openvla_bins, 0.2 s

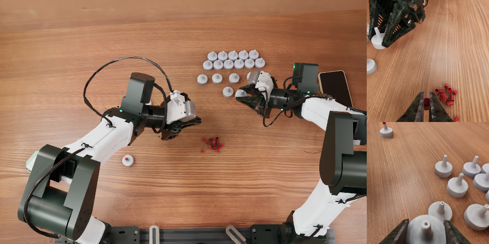R 171 -80 921, -81 -16 56, 37 -88 29, 32. L 34 -2 835, 90 9 42, 7 93 -36, 7. Camera 911, -3 -32 -95

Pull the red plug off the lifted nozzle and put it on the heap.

138 124 142 128 133 145 57 131 147 141 127 122 125 0
